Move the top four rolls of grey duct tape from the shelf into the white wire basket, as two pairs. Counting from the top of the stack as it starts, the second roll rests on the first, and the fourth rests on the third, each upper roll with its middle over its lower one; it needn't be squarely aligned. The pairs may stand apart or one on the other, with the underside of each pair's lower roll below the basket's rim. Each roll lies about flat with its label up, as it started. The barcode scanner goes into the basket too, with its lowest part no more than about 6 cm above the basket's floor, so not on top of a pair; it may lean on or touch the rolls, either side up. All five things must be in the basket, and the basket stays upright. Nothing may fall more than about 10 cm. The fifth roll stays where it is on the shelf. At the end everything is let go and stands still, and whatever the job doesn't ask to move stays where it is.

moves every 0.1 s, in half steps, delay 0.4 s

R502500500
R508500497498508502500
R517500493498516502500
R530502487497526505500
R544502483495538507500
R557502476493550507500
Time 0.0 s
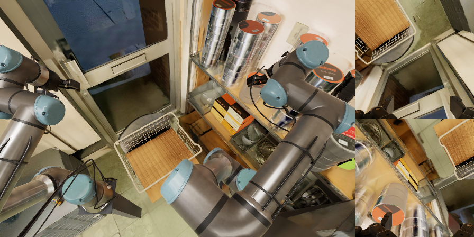C557 R592650388499588548400500498087 L382653382497589545400499497088

R568500469493560509500
R579498463493570509500
R588498455494580511500
R595496448494588511500
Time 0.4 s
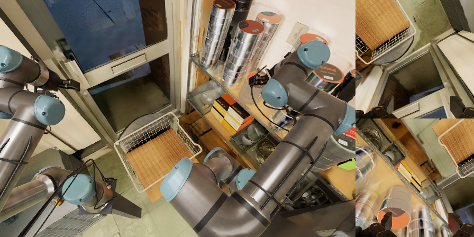C557 R595650387502589546400498507087 L382653382497589545400499497088

R602494441496596511500
R604494432496602511500
R607492425497608509500
R608490419501612508500
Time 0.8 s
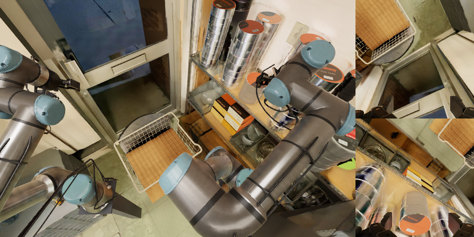C557 R604650383510590542406494535087 L382653382497589545400499497088

R607488413503614506500
R604484408505616503500
R601482402508618501500
R597480399510618498500
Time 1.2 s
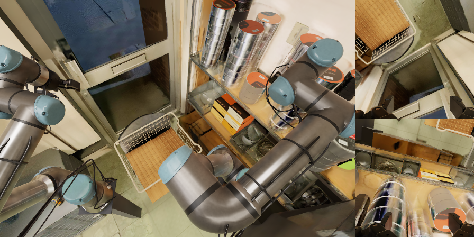C557 R616650375522592533429492570087 L382653382497589545400499497088

R590478396512616496500
R584476395513614494500
R578474396513610492500
R570472397514606489500
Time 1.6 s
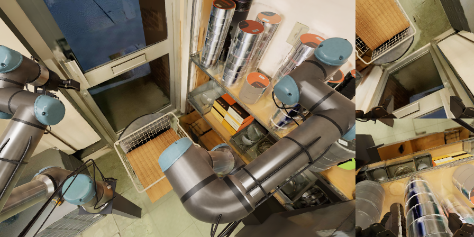C557 R629648364533592521470489595087 L382653382497589545400499497088

R563472400514600488500
R555472406514594486500
R548474413512586486500
R542476420512576486500
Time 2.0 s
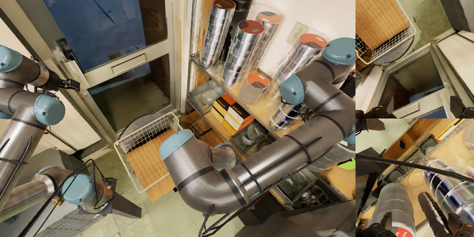C557 R639646352542591507517485597087 L382653382497589545400499497088

R535478429510566486500
R527480441508556489500
R520484452507544491500
R515488465505532493500
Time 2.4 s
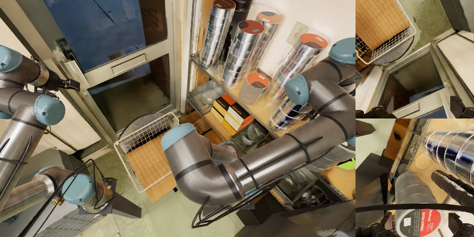C557 R646643340547588494552478582087 L382653382497589545400499497088

R509492478503520495500
R506494487502512498500
R503496493502506498500
R501498496
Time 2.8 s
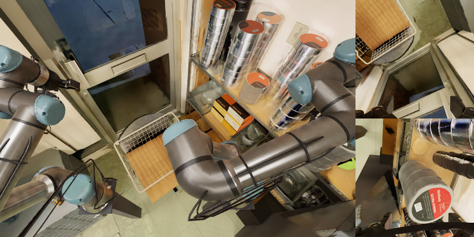C557 R650641333549586486569472567087 L382653382497589545400499497088

hold
hold
hold
hold
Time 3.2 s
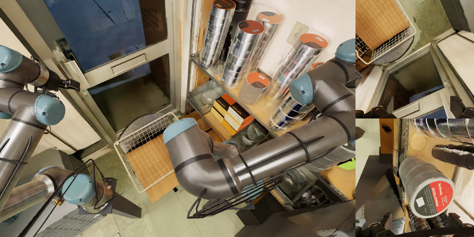C557 R650640331549586484573470562087 L382653382497589545400499497088

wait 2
R512504500504506499460
R522510498506510499460
R534514498510516498460
R540518497510518496490
R544518497512520496460
R544520497512520496460
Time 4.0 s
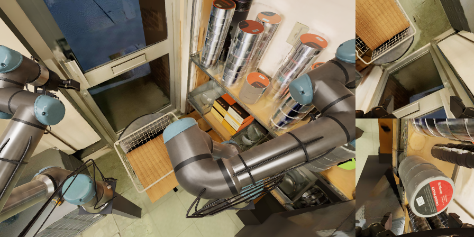C557 R651640330549585484573469561087 L382653382497589545400499497088

R546520496512520496460
R546520496513520496460
R546520496513520496464
R546520496513520496478
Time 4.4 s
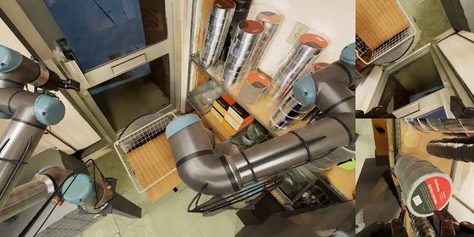C557 R655642330549585484577466554047 L382653382497589545400499497088

R546520496512520496491
R546520496512520496493
R546520496512522496500
R546520496513522496500
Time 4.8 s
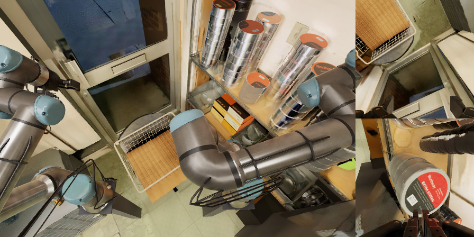C557 R661644330550585484580461545008 L382653382497589545400499497088

R546520496513522496500
R546520494513520496500
R546520494514520498500
R546520494512520498500
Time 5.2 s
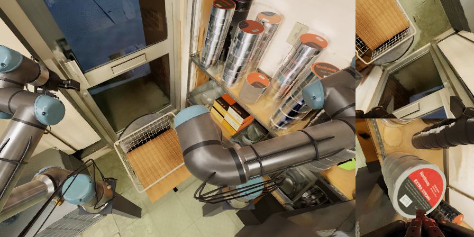C557 R666646329550585484583458536000 L382653382497589545400499497088

R546520496512520498500
R546520496512520496500
R546520496512520496500
R546520496513522496500
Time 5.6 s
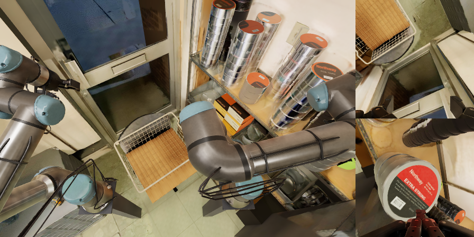C557 R671648329550585485585454526000 L382653382497589545400499497088

R546520496513522496500
R546520496513522496500
R546520496513520496500
R546520496512520496500
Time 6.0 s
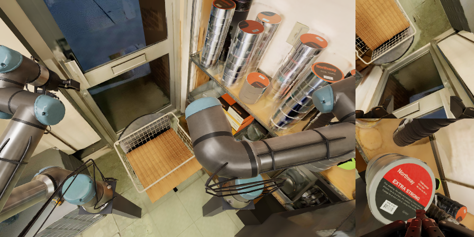C557 R677651328550585485586452516000 L382653382497589545400499497088

R546520496512520496500
R546520496512520496500
R546522494513522496500
R546520494513522496500
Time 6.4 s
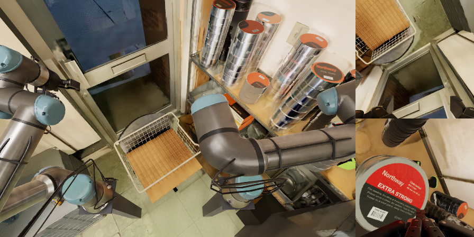C557 R682653328550585485586450506000 L382653382497589545400499497088

R546520494513522496500
R546520496513520496500
R546520496513520496500
R546520496512520496500
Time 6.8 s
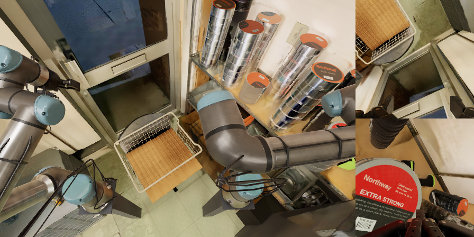C557 R688655327551585485585448496000 L382653382497589545400499497088

R546520496512520496500
R542526495510516498500
R536530494506510499500
R532534495504506499500
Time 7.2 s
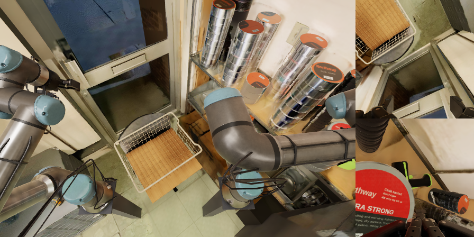C557 R693658327551585485584447485000 L382653382497589545400499497088

R527540493
R525544494
R521540494
R504530499
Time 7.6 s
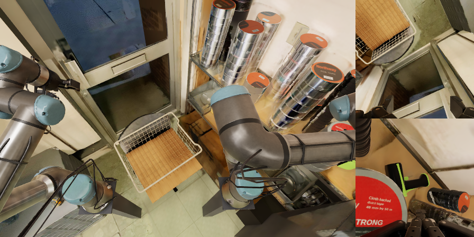C557 R698660326551585485582447477000 L382653382497589545400499497088

R487520504
R473512509
R462506512
R456502513
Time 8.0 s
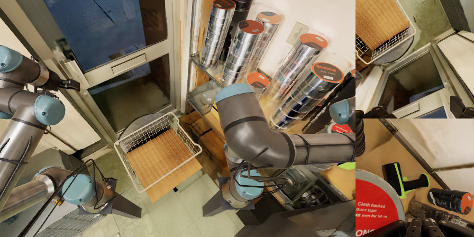C557 R701665325551585485581447476000 L382653382497589545400499497088

R463502512
R462502512
R462502512
R458502513
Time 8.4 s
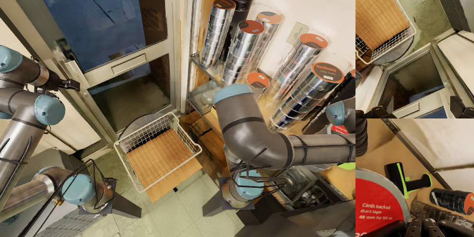C557 R699667326551585485581447476000 L382653382497589545400499497088

R454502514
R452502514
R461502510
R475472506
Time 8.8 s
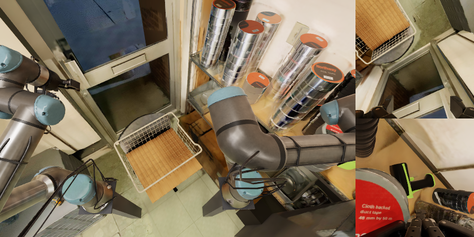C557 R694667327551585485581447476000 L382653382497589545400499497088

R487440504
R457414509497500492540
R423394515495500485540
R388386521492500477540
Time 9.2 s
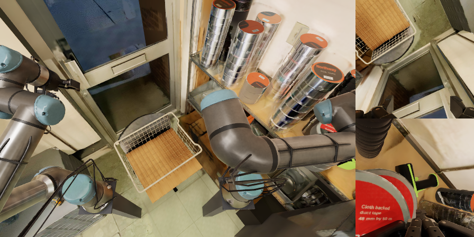C557 R689667329551585485581447476000 L382653382497589545400499497088

R364384525491500473540
R390410518494500477540
R384410519494500477540
R379408518494500475540
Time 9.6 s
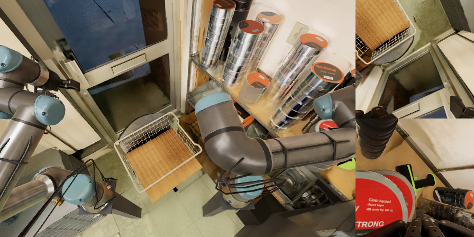C557 R684658330553583485580445477006 L382653382497589545400499497088

R403428516495500481540
R431446509496500487536
R458468505497500492522
R480482501499500496509
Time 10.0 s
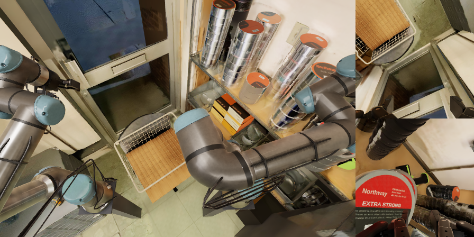C557 R670646332561577482574436478045 L382653382497589545400499497088

R490490502500500498507
R496494501
R498496500
hold
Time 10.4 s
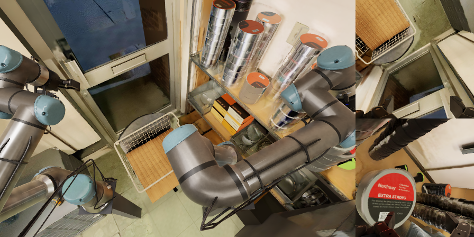C557 R660639334566572481569431479083 L382653382497589545400499497088

hold
hold
hold
hold
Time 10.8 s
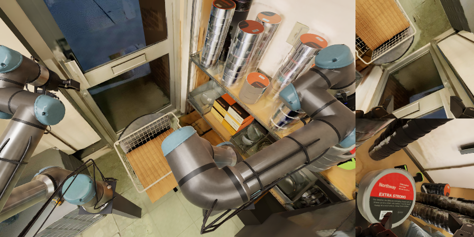C557 R659638334567572481569430479087 L382653382497589545400499497088

R498512502497500496500
R493524505497498492500
R489534508496498488500
R486540511495498485500
R486544511495500483500
R487536510496500487500
R487536508496500487500
R487536508496500487500
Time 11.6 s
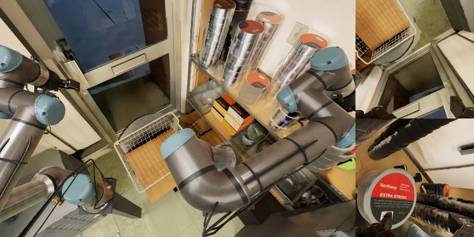C557 R659640334569570480567429481087 L382653382497589545400499497088

R486540511495500485500
R484542511495500483500
R484544511495500483500
R487536508496500487500
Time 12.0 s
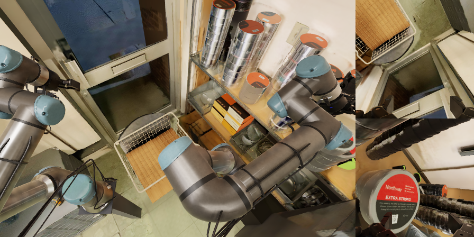C557 R657644336573565479563424482087 L382653382497589545400499497088

R487536508496500487500
R487538508496500487500
R486540511495500485500
R484544511495500483500
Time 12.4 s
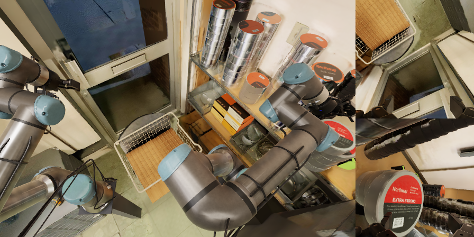C557 R655649337577560478557420484087 L382653382497589545400499497088

R484546511495498483500
R487536510496498487500
R489538508495500485500
R491538506495500481500
